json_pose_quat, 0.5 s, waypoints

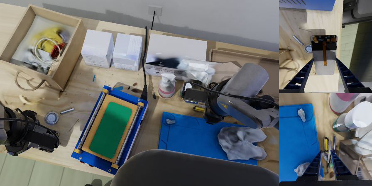R 376 -181 49, 9 3 -100, 99 -7 9, 29. L 181 385 84, 2 4 -100, -99 12 -2, 72. Camera 131 23 848, 31 5 -95, 17 -99 0
{"right": {"position": [0.376, -0.181, 0.049], "rotation": [0.020, 0.730, 0.681, 0.044], "gripper": 0.029}, "left": {"position": [0.181, 0.385, 0.084], "rotation": [0.021, -0.663, 0.748, 0.006], "gripper": 0.072}}

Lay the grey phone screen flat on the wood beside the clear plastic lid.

{"right": {"gripper": 0.028}, "left": {"position": [0.167, 0.373, 0.027], "rotation": [0.001, -0.655, 0.755, 0.000], "gripper": 0.062}}
